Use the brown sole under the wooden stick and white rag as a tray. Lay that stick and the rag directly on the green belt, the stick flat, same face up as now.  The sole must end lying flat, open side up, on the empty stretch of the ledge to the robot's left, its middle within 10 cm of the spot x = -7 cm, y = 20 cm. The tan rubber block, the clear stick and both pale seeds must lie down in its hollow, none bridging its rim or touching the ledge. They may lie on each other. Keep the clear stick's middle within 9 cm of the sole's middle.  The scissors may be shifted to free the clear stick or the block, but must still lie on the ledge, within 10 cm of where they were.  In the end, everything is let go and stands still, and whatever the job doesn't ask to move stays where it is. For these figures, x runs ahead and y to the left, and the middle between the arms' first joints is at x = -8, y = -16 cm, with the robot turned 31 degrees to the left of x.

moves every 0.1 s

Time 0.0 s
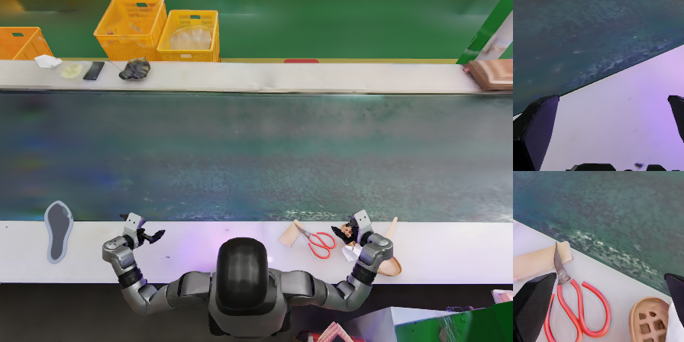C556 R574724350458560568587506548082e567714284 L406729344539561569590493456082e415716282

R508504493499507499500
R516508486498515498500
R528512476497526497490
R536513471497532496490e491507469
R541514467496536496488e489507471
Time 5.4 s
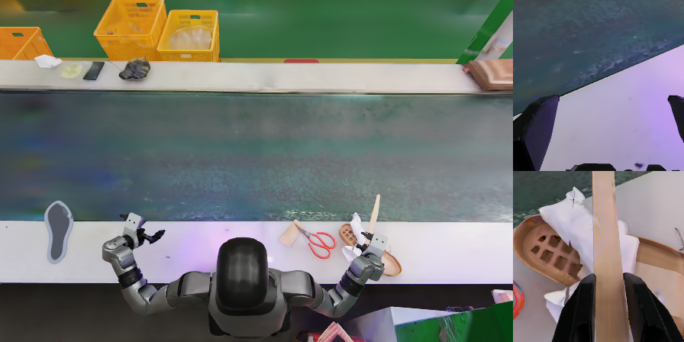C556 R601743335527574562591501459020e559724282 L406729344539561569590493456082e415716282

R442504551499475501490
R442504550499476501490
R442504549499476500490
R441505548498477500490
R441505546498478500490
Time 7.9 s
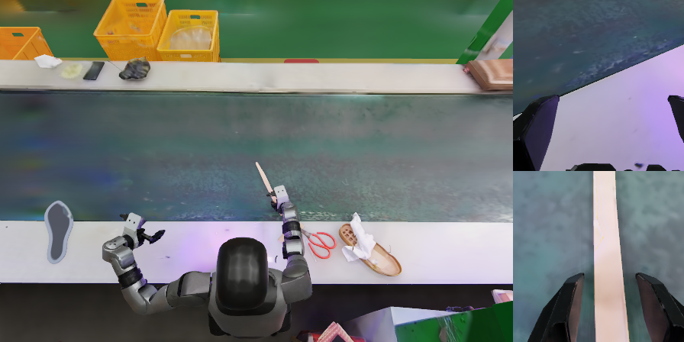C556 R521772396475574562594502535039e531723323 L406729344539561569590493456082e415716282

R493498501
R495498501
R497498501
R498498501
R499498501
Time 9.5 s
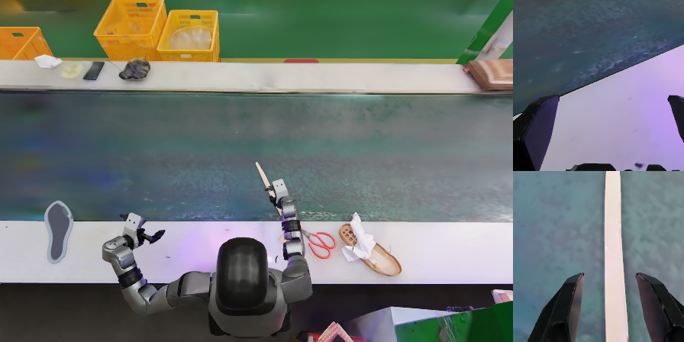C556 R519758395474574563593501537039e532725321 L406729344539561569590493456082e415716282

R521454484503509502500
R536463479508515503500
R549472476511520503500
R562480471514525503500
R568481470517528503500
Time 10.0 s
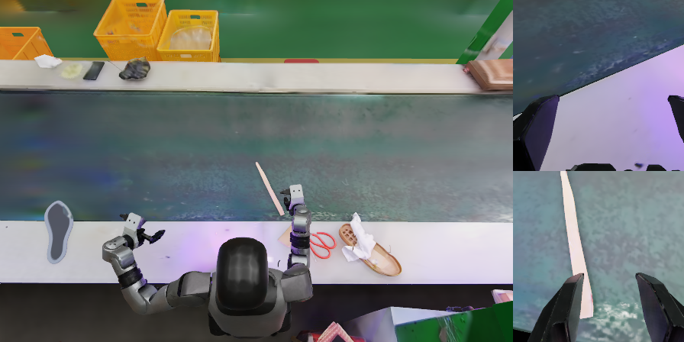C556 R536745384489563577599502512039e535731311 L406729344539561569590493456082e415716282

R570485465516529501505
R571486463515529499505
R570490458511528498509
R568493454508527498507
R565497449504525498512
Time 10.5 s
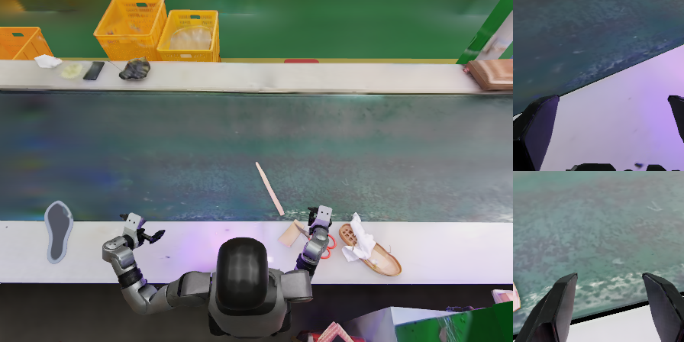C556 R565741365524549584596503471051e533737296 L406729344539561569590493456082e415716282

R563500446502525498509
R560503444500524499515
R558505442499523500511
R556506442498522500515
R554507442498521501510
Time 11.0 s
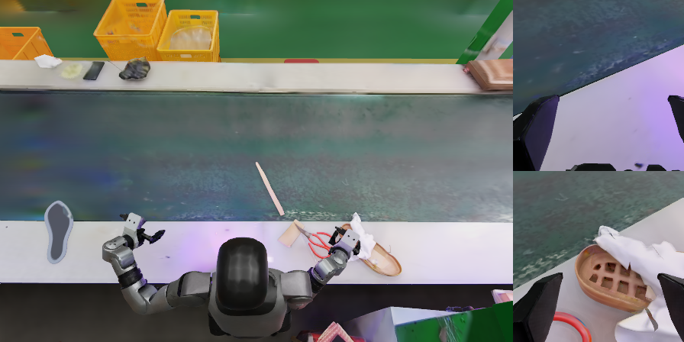C556 R590742341552549570580502439074e534738288 L406729344539561569590493456082e415716282

R544506452498517501509
R535505461498514500505
R520503476498508500500
R511502486498504500500
R505501492
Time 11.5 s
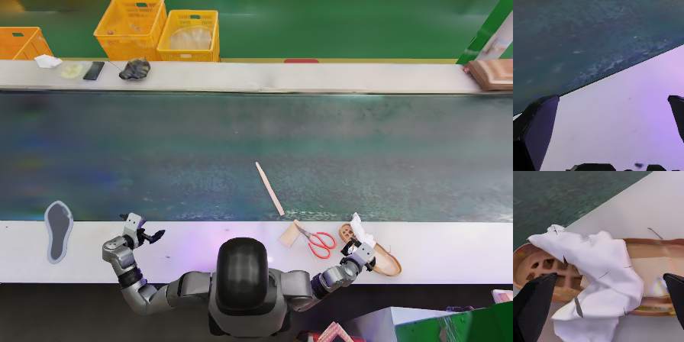C556 R600743330561549562570503428080e536738286 L406729344539561569590493456082e415716282

R503502494
R502502494
R502502494
R502501495
R501501498
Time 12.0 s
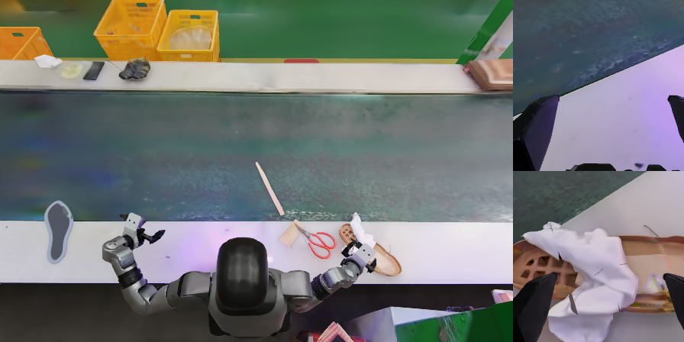C556 R600743329562550561569502428080e536738285 L406729344539561569590493456082e415716282

hold
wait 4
R503510507
R507520513
R508524516500499500500
R508523515
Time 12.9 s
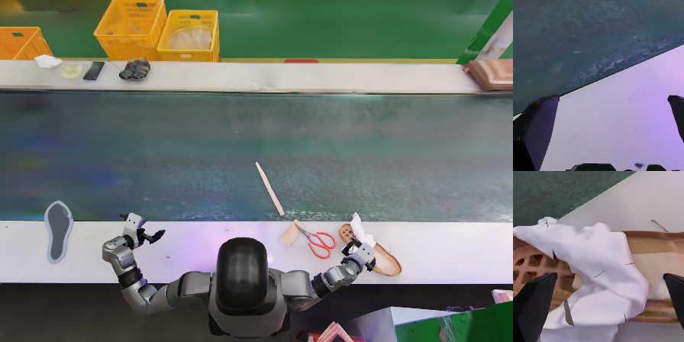C556 R603750332561551561570502428080e535738286 L406729344539561569590493456082e415716282

R506517511
R504513509
R502506506500500499460
R500504503500500500460
R500504499499500501460
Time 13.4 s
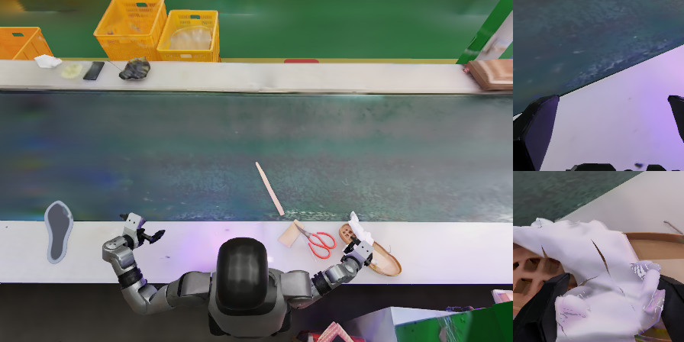C556 R604753336561549563571502430060e535738288 L406729344539561569590493456082e415716282

R500504498499501501460
R500504498499501501460
R500504498499501501460
R500492499
R499481501
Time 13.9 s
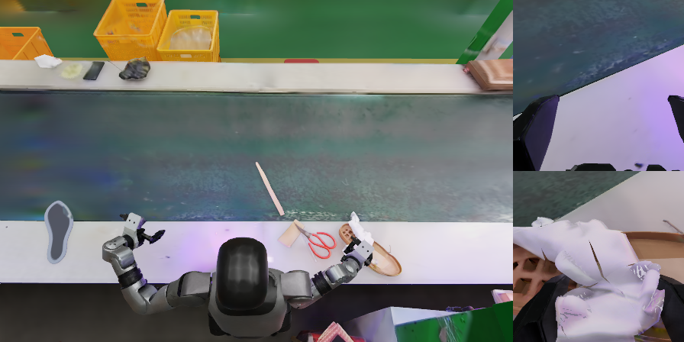C556 R604753335560551561570502429060e537737288 L406729344539561569590493456082e415716282

R497464506498495501490
R496450514500489500490
R492450520498481502490
R487457524497475504490
R486468522497476504490
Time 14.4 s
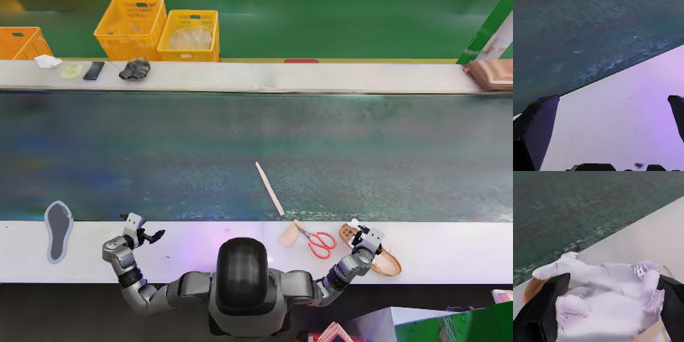C556 R604733341547554570584499445060e552731289 L406729344539561569590493456082e415716282

R487480516497480504490
R491490509499488503490
R496494505501494501490
R498497503
R499495502
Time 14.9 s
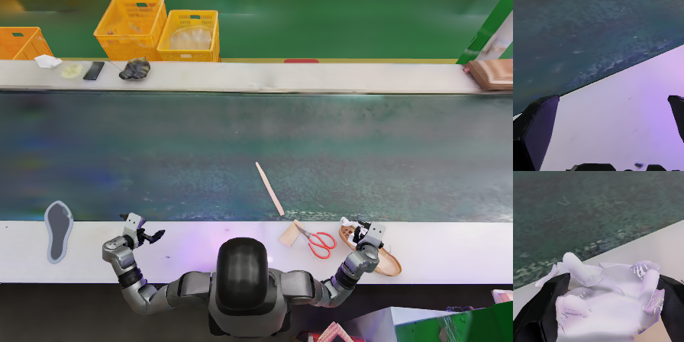C556 R601731344535557574590501456060e558726288 L406729344539561569590493456082e415716282

R500495502
R500495502
R500495501
R500496501
R500497501
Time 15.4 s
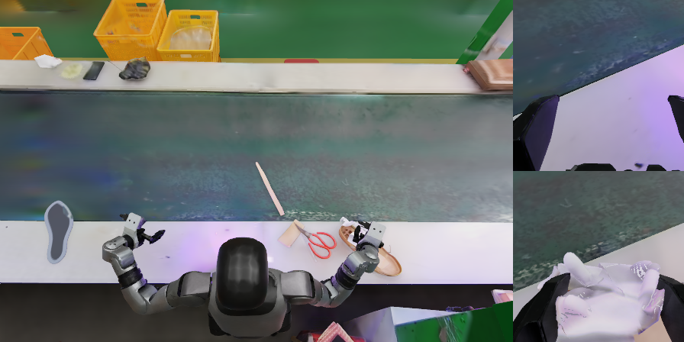C556 R601730344535556575590502457060e558726288 L406729344539561569590493456082e415716282

hold
hold
hold
R493499513
R485499526502499499490
R474501544502499499490
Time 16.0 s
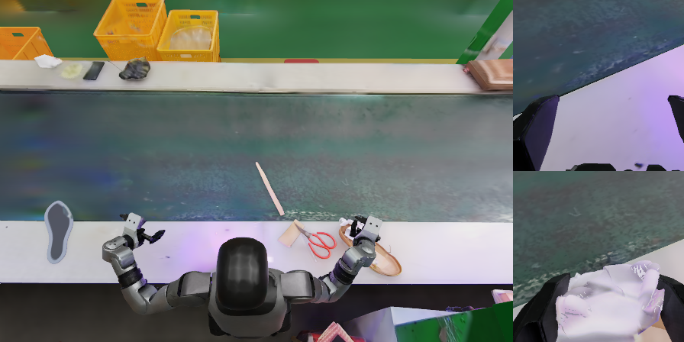C556 R598728351534553578591503459060e556726293 L406729344539561569590493456082e415716282

R468504553501499499490
R464504560501498498490
R463506560501498498490
R463505562501498497490
R462502564502498497490
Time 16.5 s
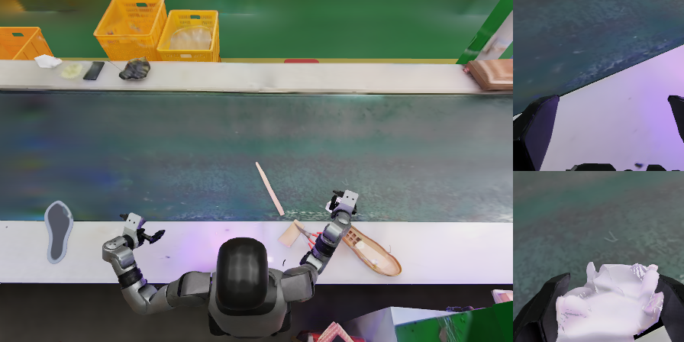C556 R583728378532548581592504461060e546726312 L406729344539561569590493456082e415716282

R463506562501497497490
R462510560501497497490
R469526546499497497490
R473540534497497499490
R483552516495498500490
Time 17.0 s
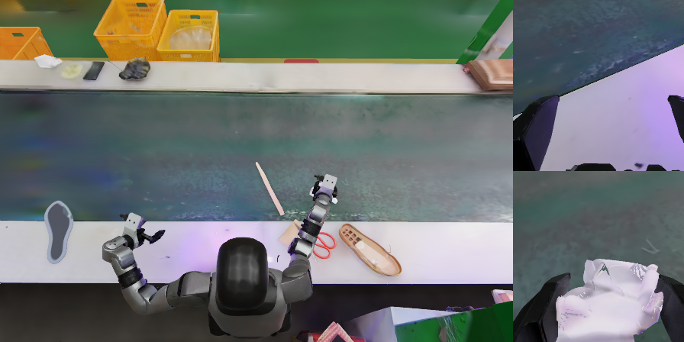C556 R572740398531550581593503463060e537723322 L406729344539561569590493456082e415716282

R488555505494498501490
R491551499495498501490
R492549498495498501490
R492537501498498501490
R492529503
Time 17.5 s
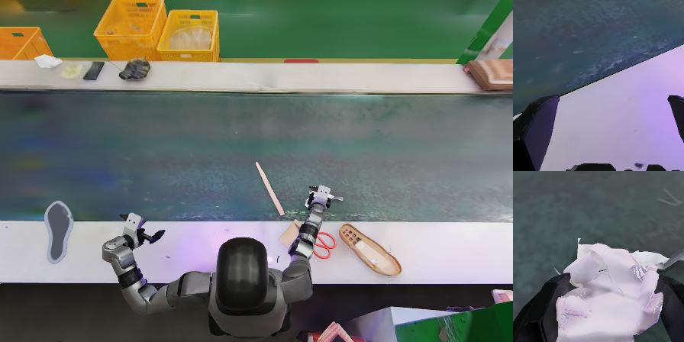C556 R571762396530557576593501463060e537724321 L406729344539561569590493456082e415716282

R492513505501498500522
R492502506501498500522
R493496506501498499518
R494494506
R494494506
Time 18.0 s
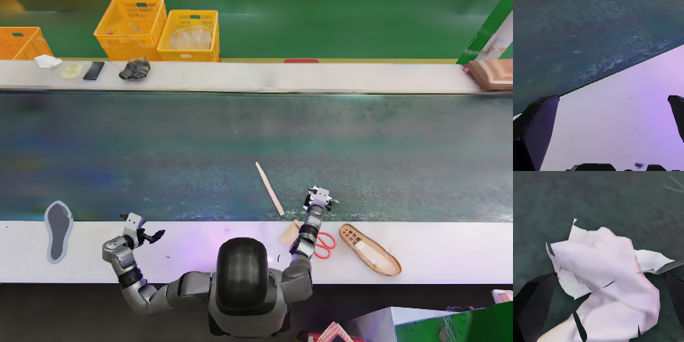C556 R571765396530558576593502463080e538723321 L406729344539561569590493456082e415716282

R494494507
R494496505
R496498503
R498499501
R498500500
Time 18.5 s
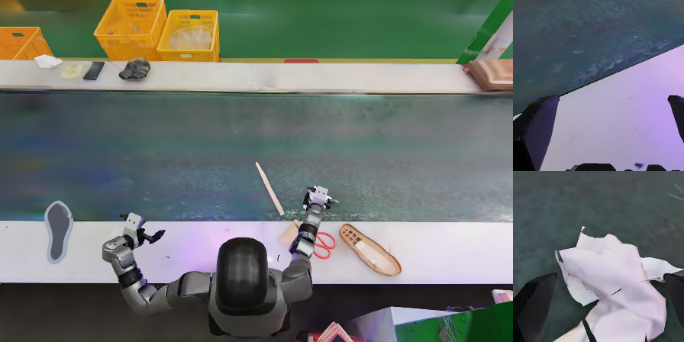C556 R570764398529556577593501464080e538722322 L406729344539561569590493456082e415716282

hold
hold
R500502499
R500502500
R500502499
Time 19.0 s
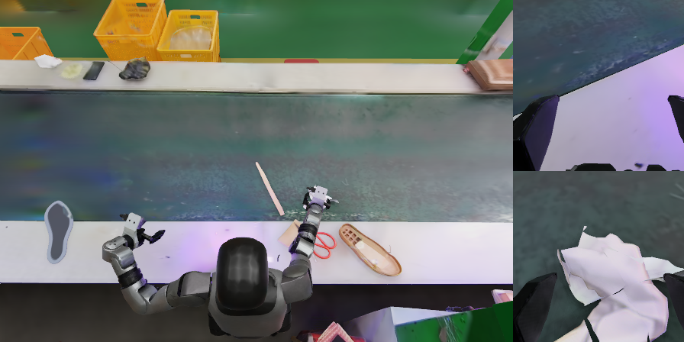C556 R569764397528557577593501464080e537723322 L406729344539561569590493456082e415716282

hold
R502497501
hold
hold
hold
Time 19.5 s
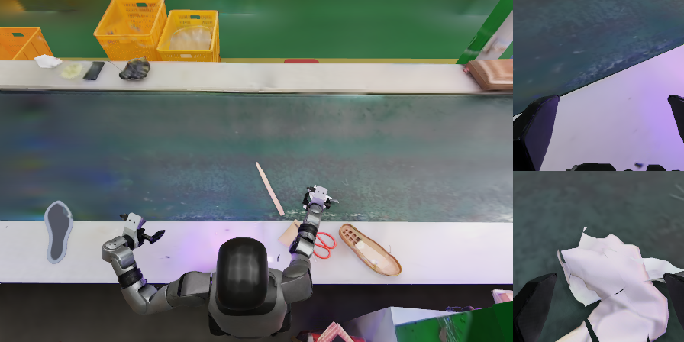C556 R569764398529557577593501464080e537723322 L406729344539561569590493456082e415716282

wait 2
R500492498
R500485496
R501474494
R499469493
R500462488500501501500
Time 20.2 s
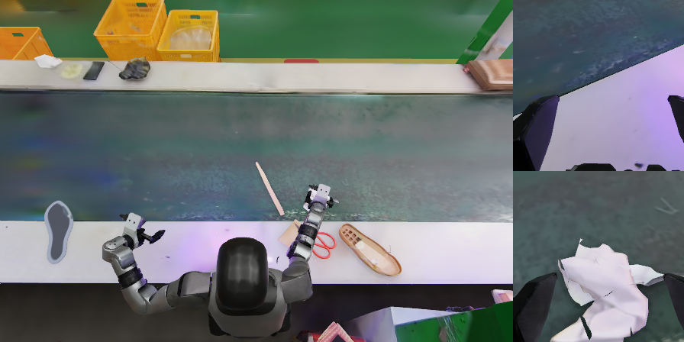C556 R570755395530556577593501463080e535726320 L406729344539561569590493456082e415716282

R501457485500503501500
R507462474498514501500
R513470464496524501500
R519483456495534503500
R526492453495540503500
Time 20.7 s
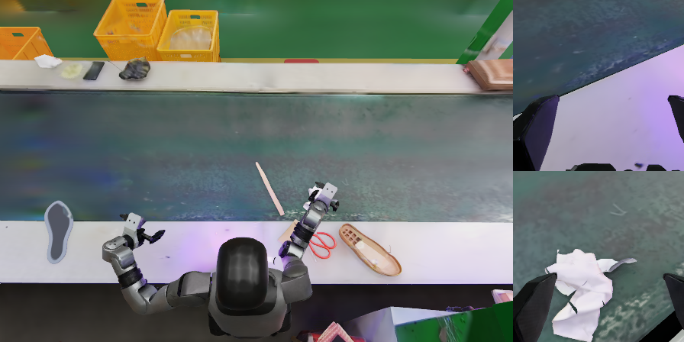C556 R574742383549560563578502437080e528726321 L406729344539561569590493456082e415716282

R527501452495542504500
R528503451495543504500
R527504452496543504495
R525504452496542504495
R523506453497542505489
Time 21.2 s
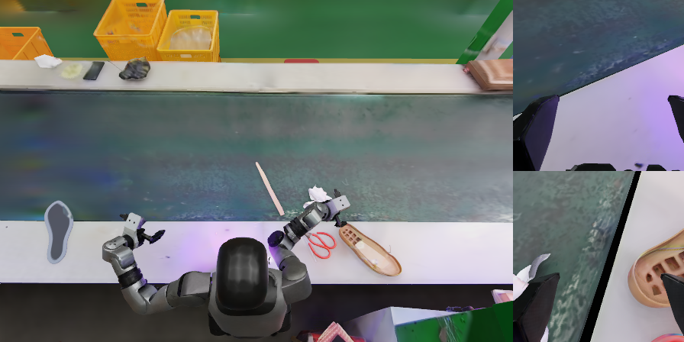C556 R585742361572567518523501403075e520719326 L406729344539561569590493456082e415716282

R521507454498541505492
R521507456499541505485
R520507458500541505488
R519507460502540506480
R517507461503540505486
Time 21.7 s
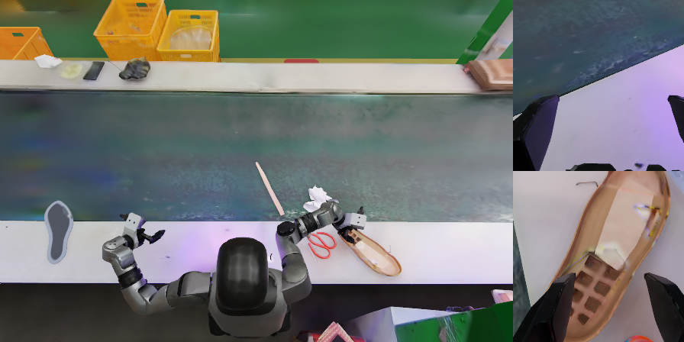C556 R594745338562573471458499409049e526713331 L406729344539561569590493456082e415716282

R516507463503538505480
R516507465503537504486
R512505474503529503487
R509505481502522502493
R504503492500511501500
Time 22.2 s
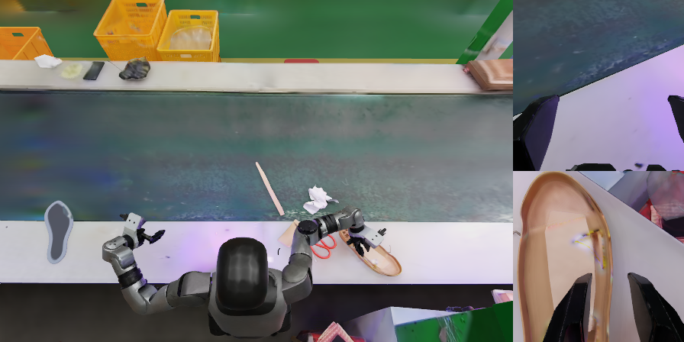C556 R600747324538578450420500440027e540709330 L406729344539561569590493456082e415716282

R502501498499504500500e505495500
Re499497502
R502497500
R503496500499498498500
R503496501499498498500
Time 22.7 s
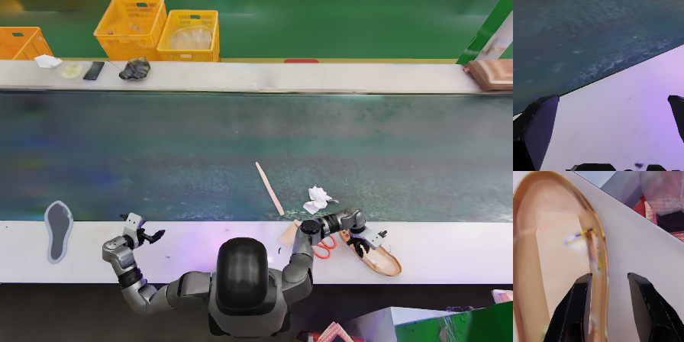C556 R599748323535578448418499442026e542708330 L406729344539561569590493456082e415716282

R503496501
R501498502
hold
hold
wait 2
R501510498
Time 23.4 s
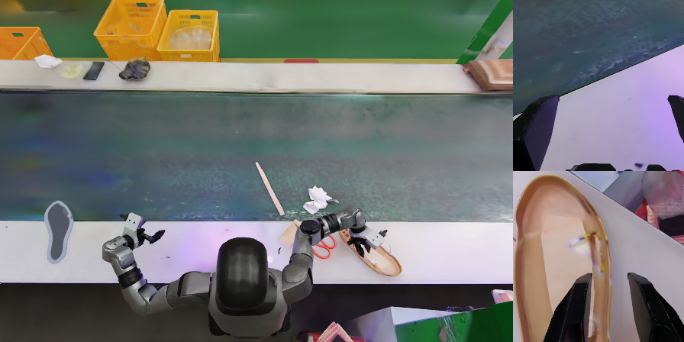C556 R600747324537577448419499441026e542708330 L406729344539561569590493456082e415716282

R502520496500502500500
R502524495
R502522496
R502517496
R502515495
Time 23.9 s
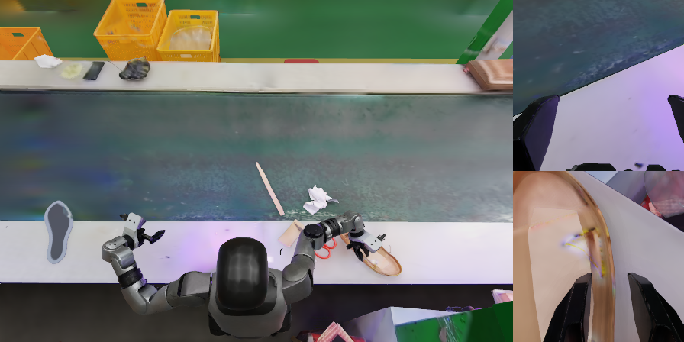C556 R601755322537577447418499442026e545711327 L406729344539561569590493456082e415716282

R501510497501501501474
R500506497501501501473
R500503497501501501488
R500503497
R500503498
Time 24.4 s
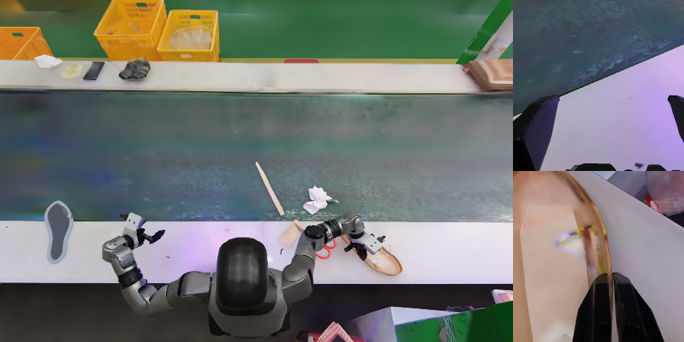C556 R601756322536577448418499442004e545711327 L406729344539561569590493456082e415716282

R499503498
R499490498
R500477497
R500469498
R502466499e493479512
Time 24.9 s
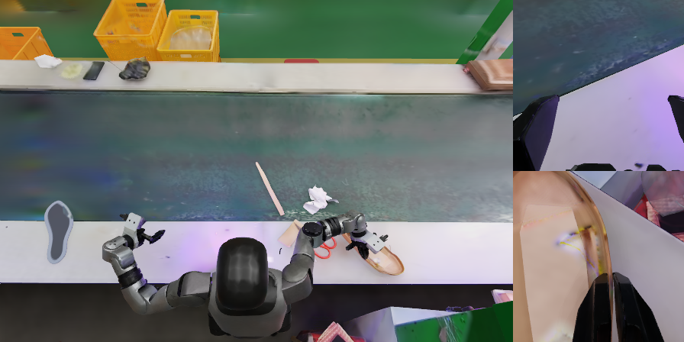C556 R601750322535579449418499443004e543709329 L406729344539561569590493456082e415716282

R501478499e496484509
R501490498
R502496496
R502496500
R502496501
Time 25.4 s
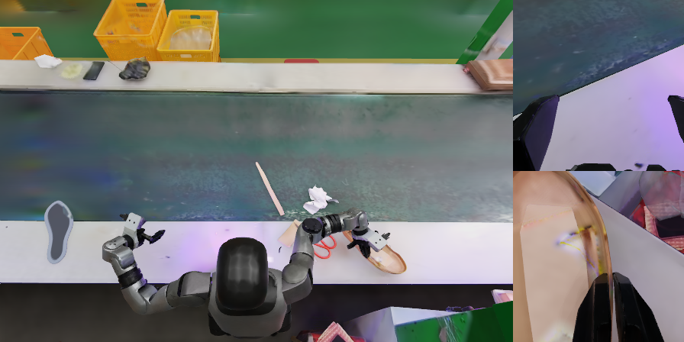C556 R601747321535578448418498443004e542706331 L406729344539561569590493456082e415716282

R502496501
R502497501
R501497501
R501498501
hold
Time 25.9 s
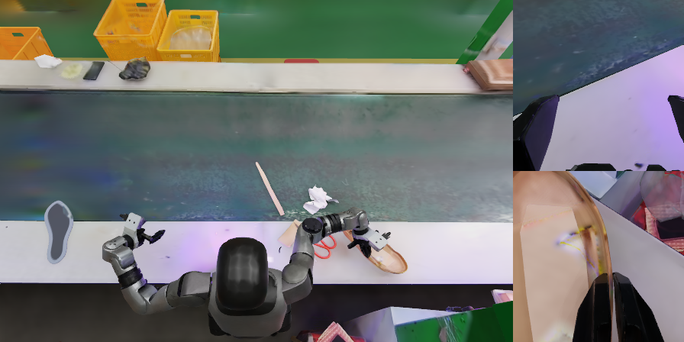C556 R601746321536578448418499443004e543706331 L406729344539561569590493456082e415716282

hold
hold
Re502514494
Re505526486
R499501503e509531480
R498500507
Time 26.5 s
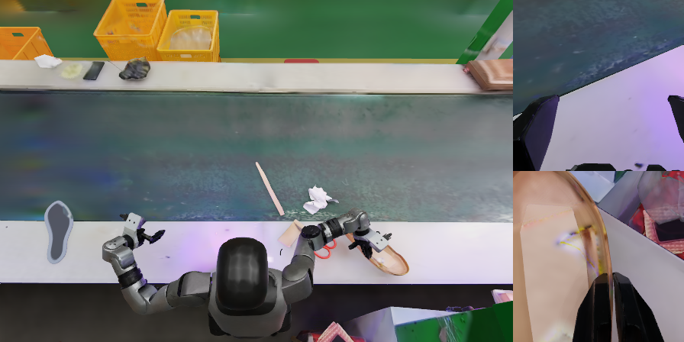C556 R602745321536577448418500443004e544712327 L406729344539561569590493456082e415716282

R498501505
R497503497
R498503494497501501497
R499502495
R499502498
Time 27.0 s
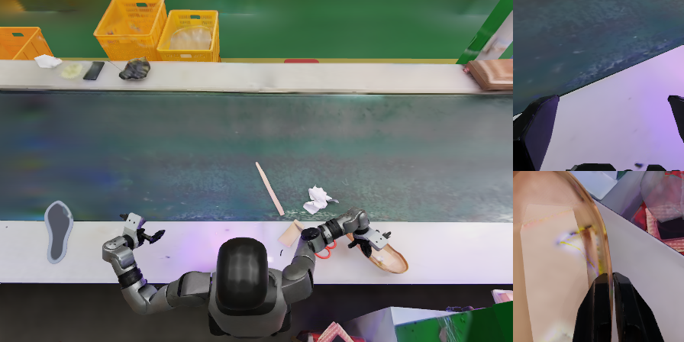C556 R601745322536577448418500443004e545714326 L406729344539561569590493456082e415716282

R499502499
hold
hold
hold
hold
R493500512500492500497
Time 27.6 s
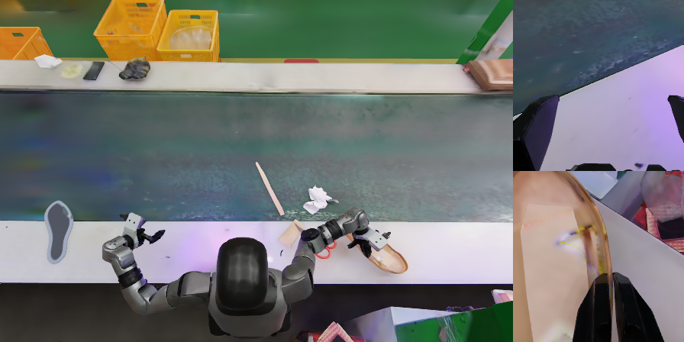C556 R601746322537577448419499442004e544714326 L406729344539561569590493456082e415716281

R485500525500484500497
R475499543500473500497
R471495556501466499497e460498512 Le497492494
R467495563501461499497e459494511 Le497491493
R466494562500460499497
